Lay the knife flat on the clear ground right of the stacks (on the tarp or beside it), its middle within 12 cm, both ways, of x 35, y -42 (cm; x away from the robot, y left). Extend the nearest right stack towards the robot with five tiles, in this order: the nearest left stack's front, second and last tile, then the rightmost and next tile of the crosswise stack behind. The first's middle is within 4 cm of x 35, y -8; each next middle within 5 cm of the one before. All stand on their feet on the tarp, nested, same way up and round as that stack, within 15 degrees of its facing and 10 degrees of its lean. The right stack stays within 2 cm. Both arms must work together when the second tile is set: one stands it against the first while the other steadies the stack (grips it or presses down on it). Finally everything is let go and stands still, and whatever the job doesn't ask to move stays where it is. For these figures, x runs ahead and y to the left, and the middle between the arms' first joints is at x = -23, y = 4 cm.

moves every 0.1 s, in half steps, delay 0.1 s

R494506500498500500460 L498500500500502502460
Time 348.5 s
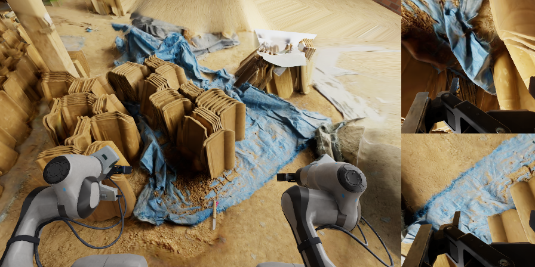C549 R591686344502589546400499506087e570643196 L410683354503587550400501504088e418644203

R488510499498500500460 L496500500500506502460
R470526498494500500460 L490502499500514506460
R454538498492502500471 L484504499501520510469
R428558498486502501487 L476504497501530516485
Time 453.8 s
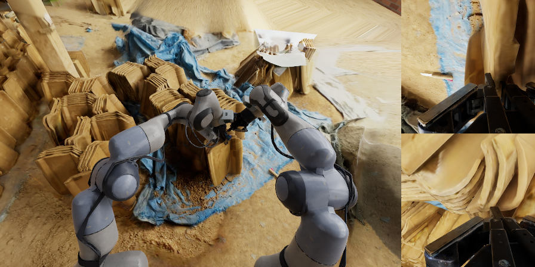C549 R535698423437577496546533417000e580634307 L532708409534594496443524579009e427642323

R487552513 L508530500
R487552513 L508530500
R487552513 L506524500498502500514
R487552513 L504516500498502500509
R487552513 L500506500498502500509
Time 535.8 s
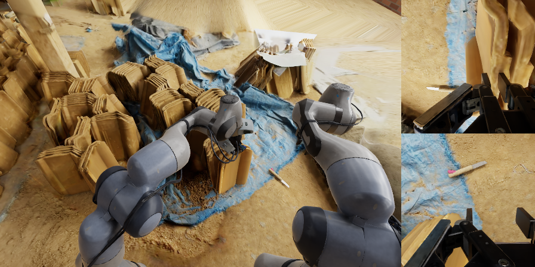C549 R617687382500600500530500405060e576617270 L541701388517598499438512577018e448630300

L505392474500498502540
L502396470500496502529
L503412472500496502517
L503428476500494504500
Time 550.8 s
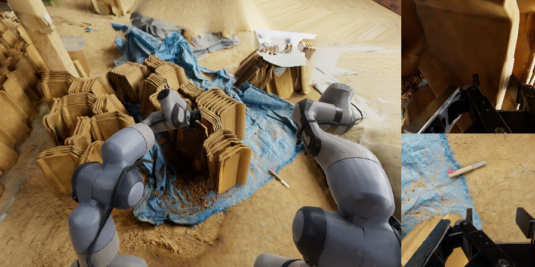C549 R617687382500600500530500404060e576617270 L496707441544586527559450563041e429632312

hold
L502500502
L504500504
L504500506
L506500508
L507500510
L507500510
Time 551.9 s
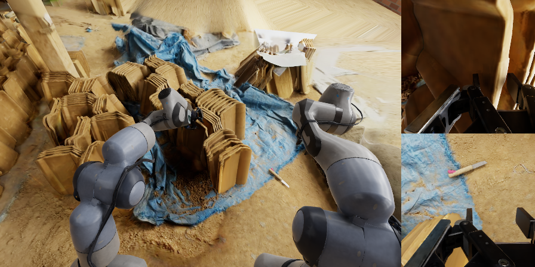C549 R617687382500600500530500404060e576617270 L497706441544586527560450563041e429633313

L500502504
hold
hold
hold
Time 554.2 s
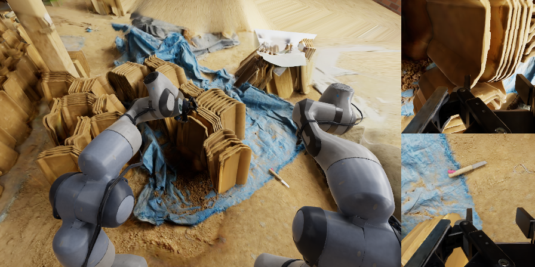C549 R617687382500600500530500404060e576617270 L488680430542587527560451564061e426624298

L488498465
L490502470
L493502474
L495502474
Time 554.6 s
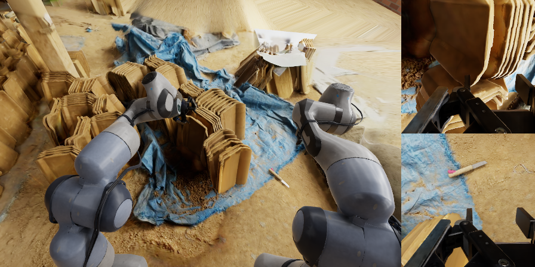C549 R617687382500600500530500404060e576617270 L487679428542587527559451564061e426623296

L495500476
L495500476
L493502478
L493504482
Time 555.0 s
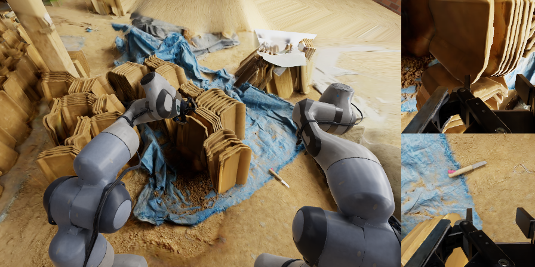C549 R617687382500600500530500404060e576617270 L487678426544586526560450563061e426622294

L497506488
L502504496
L504504504
L504502508
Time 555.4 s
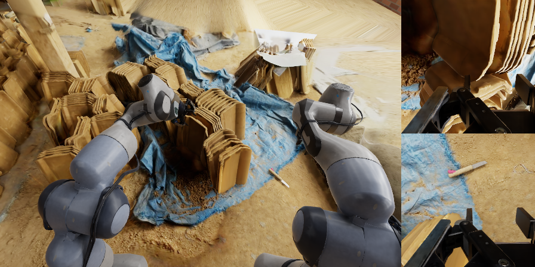C549 R617687382500600500530500404060e576617270 L486679424544586526560450563061e426621292

L506500508
L506500508
L506500506
L504500506
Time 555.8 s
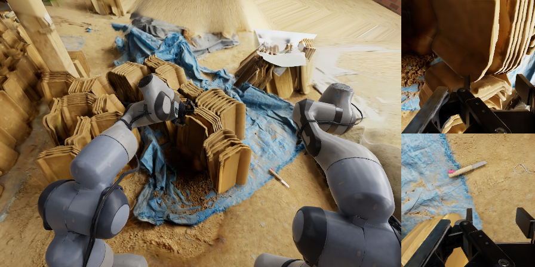C549 R617687382500600500530500404060e576617270 L486679424544586527560450563061e426621292

L502500506
L502500506
L502500506
L502500506
L502500506
L502500506
L502498506
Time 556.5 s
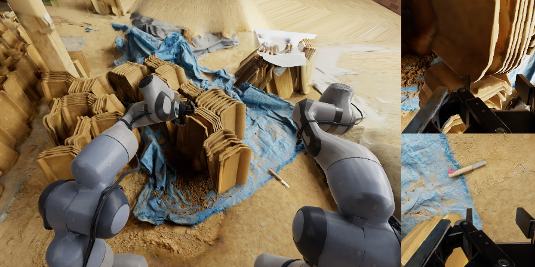C549 R617687382500600500530500404060e576617270 L486679425544586526560450563061e426621292

L502496504
L502496502
hold
hold
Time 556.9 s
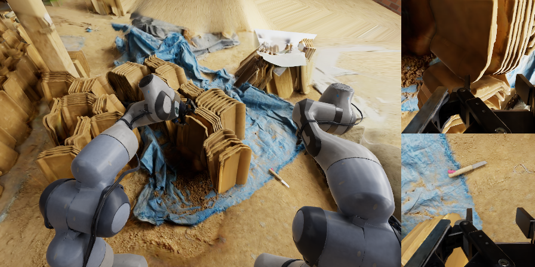C549 R617687382500600500530500404060e576617270 L487679425544585527559449563061e426621292

hold
hold
hold
hold
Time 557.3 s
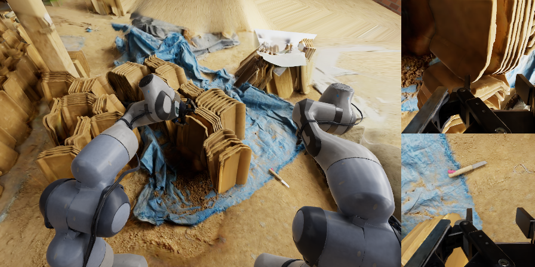C549 R617687382500600500530500404060e576617270 L487679425545585527559449563061e426621292

hold
hold
hold
hold
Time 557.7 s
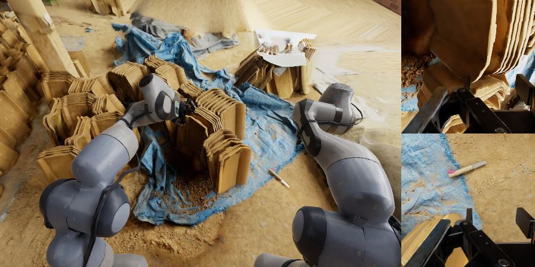C549 R617687382500600500530500404060e576617270 L487679425545585527559450563061e426621292

hold
hold
hold
hold
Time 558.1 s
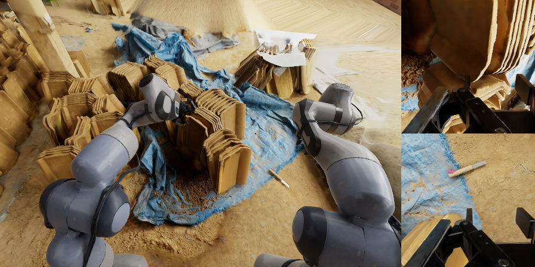C549 R617687382500600500530500404060e576617270 L487679425545586526560450563061e426621292

done
